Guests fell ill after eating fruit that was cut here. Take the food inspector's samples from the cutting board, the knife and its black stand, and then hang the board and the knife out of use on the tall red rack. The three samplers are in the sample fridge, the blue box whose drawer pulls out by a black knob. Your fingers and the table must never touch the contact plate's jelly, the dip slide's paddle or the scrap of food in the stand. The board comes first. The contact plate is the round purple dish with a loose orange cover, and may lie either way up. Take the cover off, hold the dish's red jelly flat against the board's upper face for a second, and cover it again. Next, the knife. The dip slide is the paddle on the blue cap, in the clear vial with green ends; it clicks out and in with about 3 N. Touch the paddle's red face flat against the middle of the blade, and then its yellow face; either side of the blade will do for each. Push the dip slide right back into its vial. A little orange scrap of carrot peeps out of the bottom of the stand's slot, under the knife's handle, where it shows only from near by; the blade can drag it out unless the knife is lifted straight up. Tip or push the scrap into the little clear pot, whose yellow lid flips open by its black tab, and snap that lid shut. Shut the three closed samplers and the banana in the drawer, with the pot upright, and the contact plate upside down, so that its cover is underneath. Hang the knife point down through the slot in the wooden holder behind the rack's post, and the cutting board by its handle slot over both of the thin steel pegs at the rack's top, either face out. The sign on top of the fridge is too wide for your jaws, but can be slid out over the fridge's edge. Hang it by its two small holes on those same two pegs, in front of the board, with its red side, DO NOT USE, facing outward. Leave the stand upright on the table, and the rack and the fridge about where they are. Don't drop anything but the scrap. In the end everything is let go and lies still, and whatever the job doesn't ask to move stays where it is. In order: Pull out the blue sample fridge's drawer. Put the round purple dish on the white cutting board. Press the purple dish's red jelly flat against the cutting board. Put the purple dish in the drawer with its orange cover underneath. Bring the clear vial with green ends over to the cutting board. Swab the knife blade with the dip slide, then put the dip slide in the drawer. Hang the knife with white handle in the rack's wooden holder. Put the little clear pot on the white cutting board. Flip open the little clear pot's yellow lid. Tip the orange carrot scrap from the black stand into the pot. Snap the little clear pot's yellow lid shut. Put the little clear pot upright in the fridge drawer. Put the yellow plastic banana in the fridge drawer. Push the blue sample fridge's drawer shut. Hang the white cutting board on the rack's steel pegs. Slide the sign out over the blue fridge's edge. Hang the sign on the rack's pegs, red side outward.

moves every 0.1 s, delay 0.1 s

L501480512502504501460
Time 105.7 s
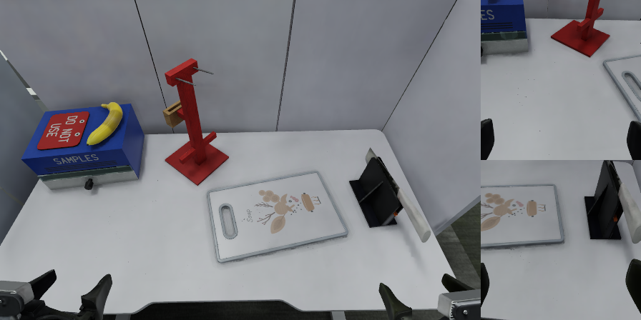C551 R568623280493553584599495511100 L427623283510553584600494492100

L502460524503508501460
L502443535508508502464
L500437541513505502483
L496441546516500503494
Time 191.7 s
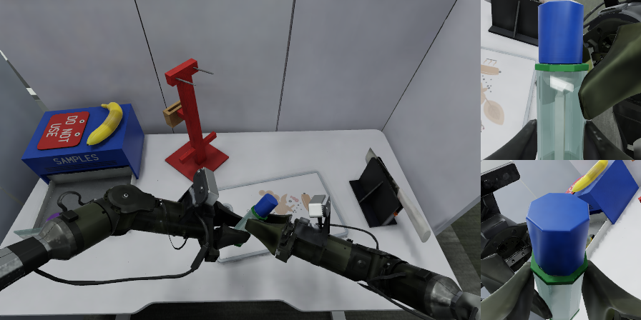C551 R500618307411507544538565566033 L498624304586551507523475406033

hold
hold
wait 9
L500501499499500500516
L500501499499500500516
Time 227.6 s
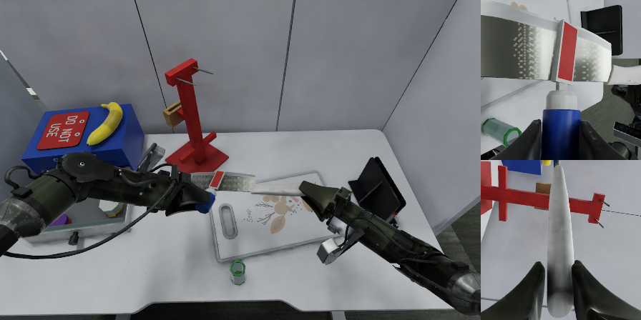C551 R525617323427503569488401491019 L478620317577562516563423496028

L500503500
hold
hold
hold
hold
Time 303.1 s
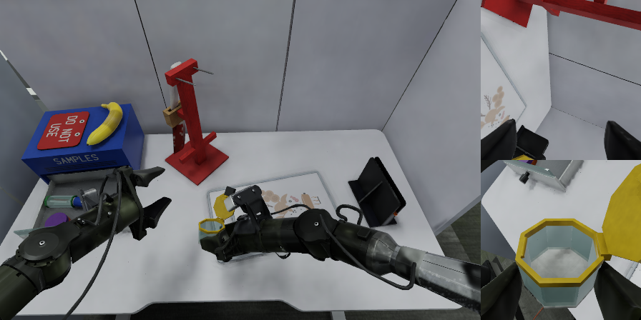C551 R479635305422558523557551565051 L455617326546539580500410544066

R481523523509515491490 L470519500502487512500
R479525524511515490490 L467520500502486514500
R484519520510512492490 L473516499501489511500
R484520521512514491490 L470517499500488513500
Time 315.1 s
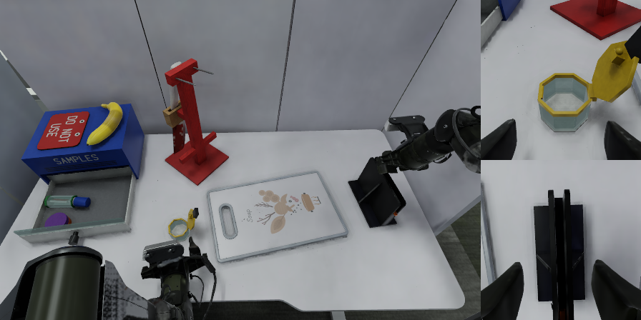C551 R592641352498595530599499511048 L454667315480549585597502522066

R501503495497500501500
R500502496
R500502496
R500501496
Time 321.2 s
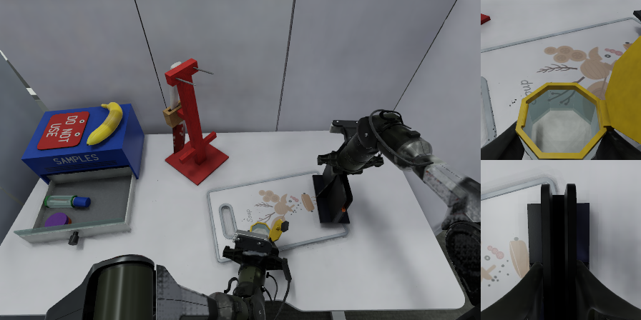C551 R559645353500596527600501495020 L508666320518548586598501479051

R482489495501507498490 L547493493502512499490
R487490496501505498490 L536493493502510499490
R488490497501505498490 L536493493502510500490
R488490497501505498490 L536493493502509500490
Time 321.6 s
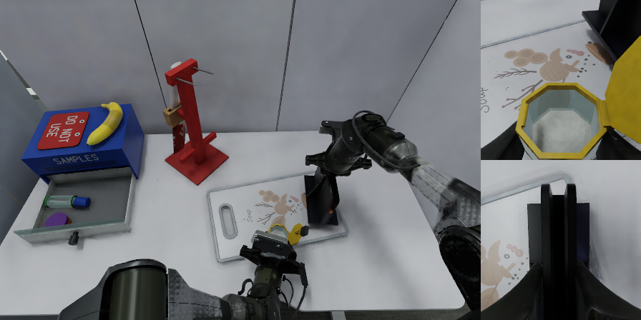C551 R551645351501596527600501491020 L520666318527548584595501468051

R487491497500506498490 L538492493502510500490
R488492497500505498490 L535492493502509499490
R495493498500504498490 L525493495502507499490
R496493499500504498490 L515493496501504499490
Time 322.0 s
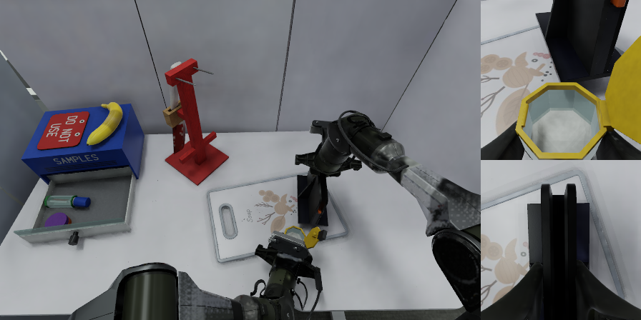C551 R546644351502596527599502487020 L529666317533547581592501461051

R495492499500504498490 L508493497
R494492499500504497490 L506493498
R496492498500504497490 L505493498
R498493498501504497490 L505493498
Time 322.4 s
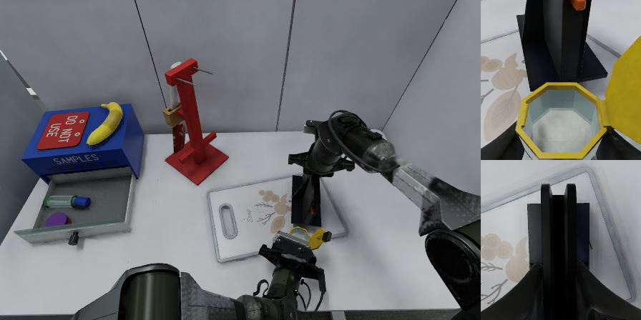C551 R542644350503596527599501485020 L531666316535547581591501460051

R499493499501504498490 L504494498
R498493499501504498490 L503495499
R498493500500503498490 L501496500
R501492500500503498490 L500497500
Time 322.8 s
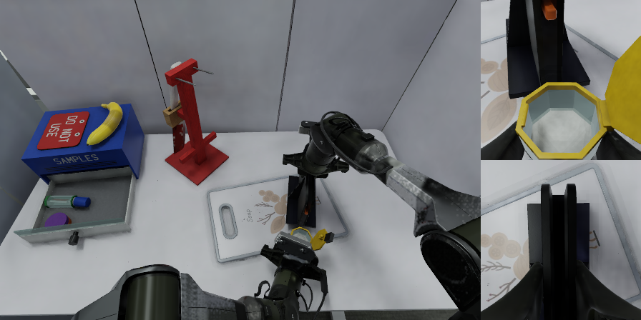C551 R539644350503596527598502482020 L532666316536547581591501459051

R505492500500502497490 L500497500
R507493500501502497490 L500497500
R507493500501502497490 L500498501
R507493500501502498490
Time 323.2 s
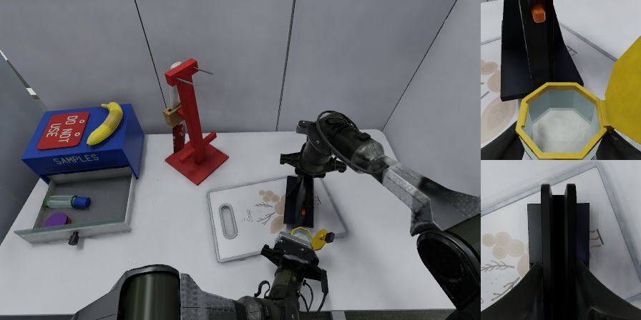C551 R538644350504596526598501482020 L533665315536547581591501459051

R507493500
R506494500
R505494500
R503494501
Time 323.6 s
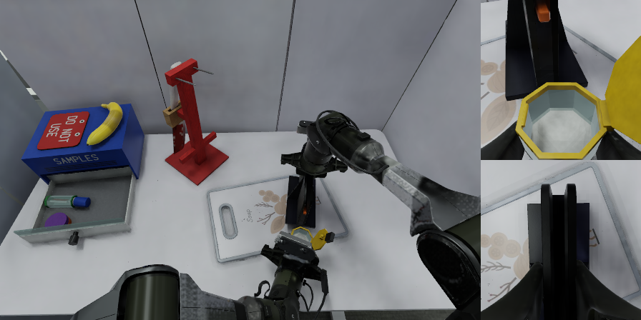C551 R539643350506596526598499481020 L533665315536547581591501459051

R501495501
R500497500
hold
hold
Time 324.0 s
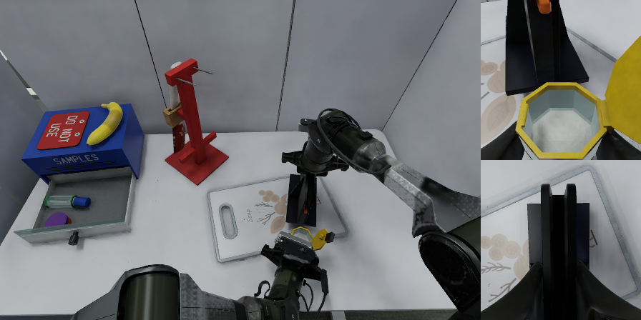C551 R539642350506596527598500481020 L533665315536547581591501459051

hold
hold
R499501494502500499490
R499500489504500499490
R498500486506500499490
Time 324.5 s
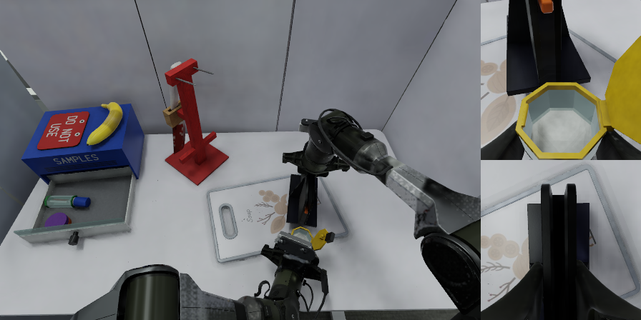C551 R540642348507596528598499480020 L533665315536547581591501459051

R495499486507499500490
R494495487512499499490
R495490488516499498490
R495487490518499498490
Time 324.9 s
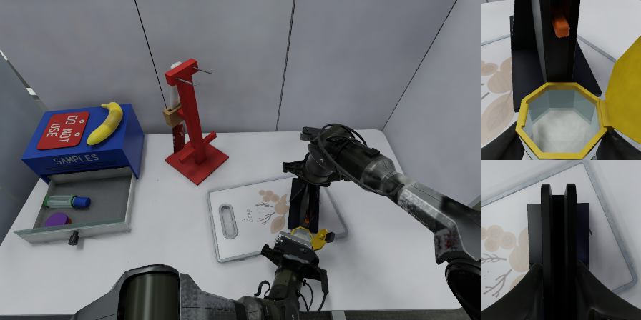C551 R539640343509592538598498480020 L533665315536547581591501459051

R495487490519499498490
R495488489521499497490
R495488488523499496490
R495491491521499497490
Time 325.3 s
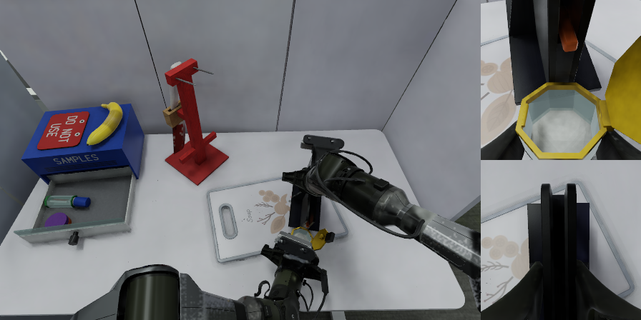C551 R539635338513581557598498480020 L533665316536547581591501459051

R495493493518499498490
R496496496513499499490
R496497496511499499490
R496497495511499498490
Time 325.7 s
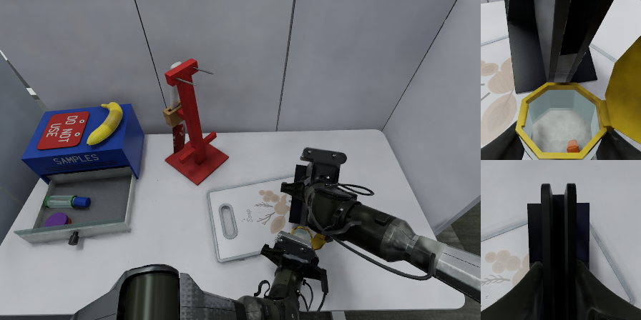C551 R538633336515571569598499479020 L532665316536547581591501459051

R497498495510499498490
R498499497507499498490
R501500499503500498490
R502500500
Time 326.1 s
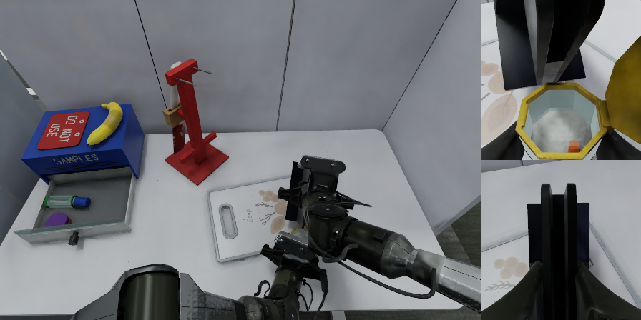C551 R536633335514564576598502481020 L532665316536547581591501459051

R503501500
R503501500
R502501500
hold
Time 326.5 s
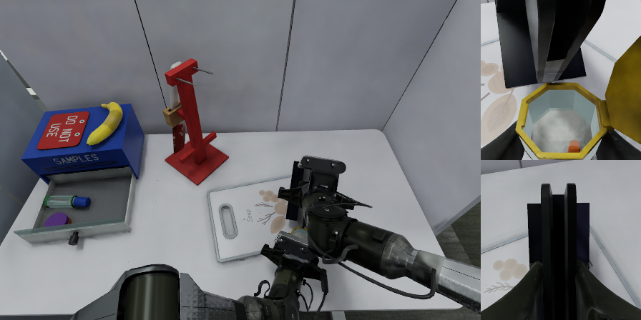C551 R537632335515563576598501480020 L532665316536547581591501459051

hold
hold
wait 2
R501504509492499501490
R502508517484499503490
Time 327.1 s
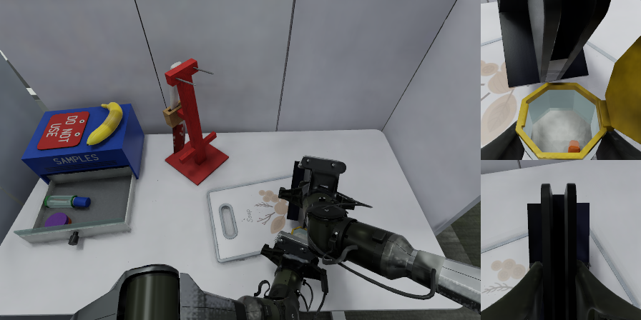C551 R537633335515564576598500480020 L532665316536547581591501459051

R502511524477499505490
R499512526475499507490
R507512525476497507490
R516512524478495507490
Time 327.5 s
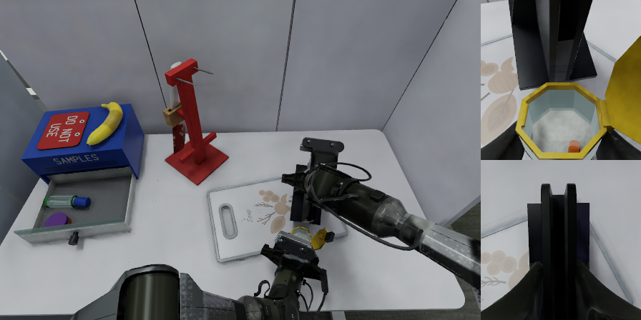C551 R540636342514580558598497480020 L532665316536547581591501459051

R528510518484493505490
R535509513490492504490
R532506510495493503490
R532504512497493503490 L495502492501505500490
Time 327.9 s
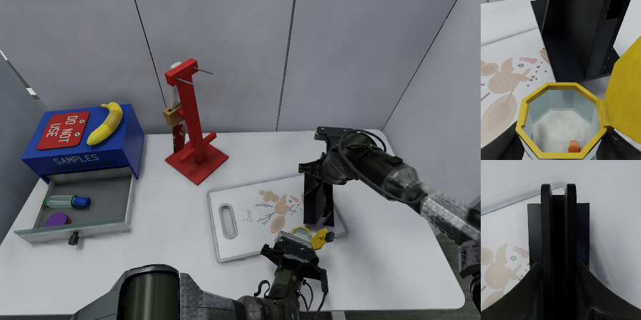C551 R550640346510590542599496486020 L532665316536547581591501459051

R533503513498492504490 L489505485501509500490
R531503513499493504490 L487508481500511500490
R533503515500493504490 L486510478499512500490
R534502516500493503490 L486511476499513500490
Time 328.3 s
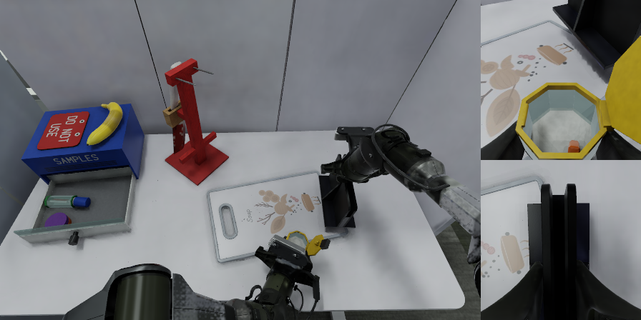C551 R563643347506593535600496494020 L529666312543545578587502451051

R532500517501493503490 L487511477498512500490
R534500517500493503490 L486511476498513501490
R536501515499494503490 L485510476499513500490
R534502513499494503490 L486510477499512500490
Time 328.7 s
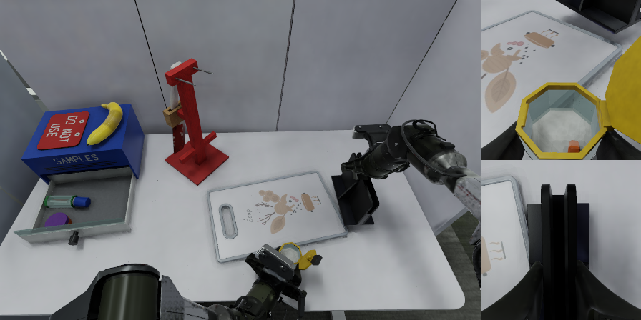C551 R576645351502595532600497504020 L524668305554546570578502438051

R535503513499494503490 L486510479499511500490
R537504514499494503490 L486510480500511500490
R535504513499495503490 L487510482500510500490
R524511511500497502490 L491512487500506500490
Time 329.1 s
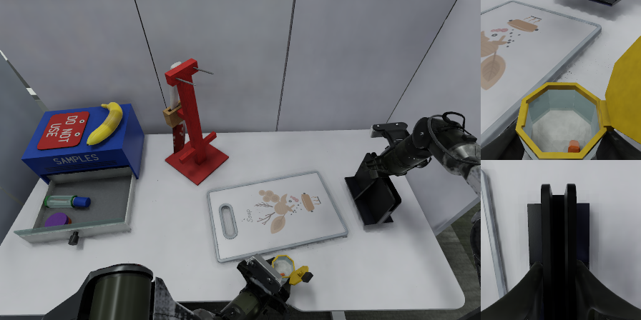C551 R589648353498596527599499512020 L520671299563546562570502428051

R514519509501498502490 L494513492499503500490
R506520508502500502490 L495517496
R502517509504501502490 L494521497
R501509509505502502490 L494518498
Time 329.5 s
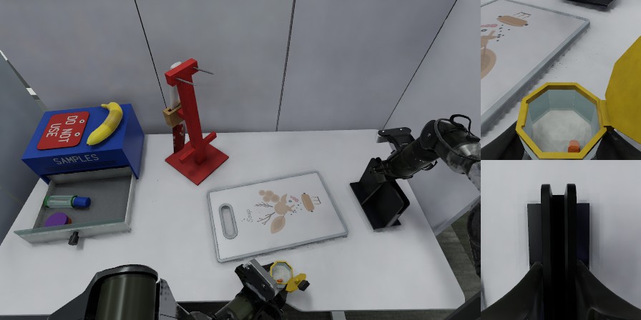C551 R592654353497597524599499515020 L520674297565545560567501426051

R501504508504502502490 L495512499
R501503506503502502531 L495508500
R501503505503502502531 L495507500
R501503505503502502524 L495507500
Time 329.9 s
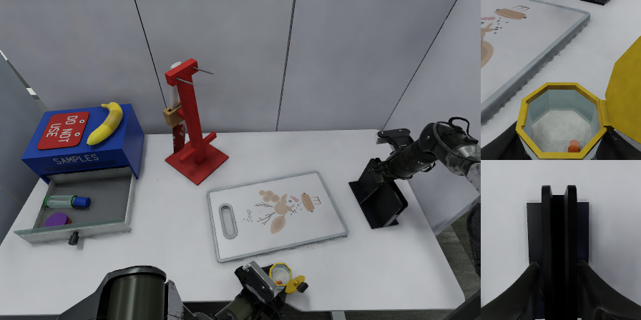C551 R592654354497597526599499516044 L520675297566546560567501426051

R500502505503503502505 L495507500
R500501505502502502500 L495506500
R500501503 L496504500
L497503500
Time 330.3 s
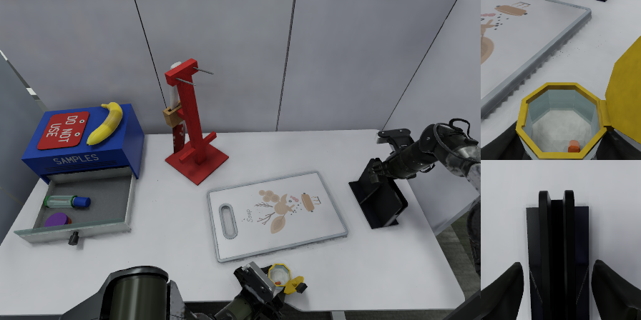C551 R592655355496596528599500514048 L519676297565546560567501426051

R500485497 L498502500
R500470493501501500500 L498502500
R499465491 L499502500
R494462484501505502500 L499502499
